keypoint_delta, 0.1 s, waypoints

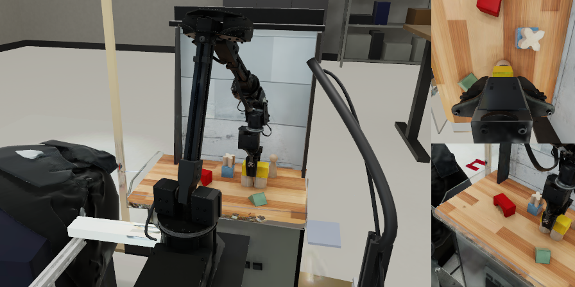R 93 400 794, 0 100 2, 23 -2 97, 48. Camera 451, 0 39 92, 100 -1 0

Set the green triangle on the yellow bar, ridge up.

R504480502499499493500501502
